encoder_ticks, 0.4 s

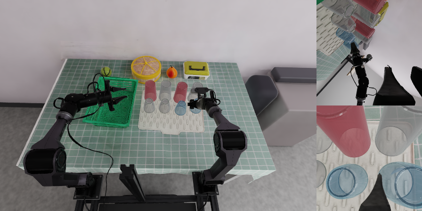R joints 1 98 -61 5 26 0, 422 -299 91, 56 -1 -83, 0 -100 1, 64. L joints 2 82 -61 -78 57 -28, 360 115 282, 48 -83 -29, 63 9 77, 33. Camera -147 -25 926, 56 -4 -83, -3 -100 3
2058,3158,1349,2102,2345,2050,64,2066,2984,1349,1157,2695,1728,33

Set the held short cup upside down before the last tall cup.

2058,3177,1357,2106,2322,2052,43,2066,2984,1349,1157,2695,1728,34
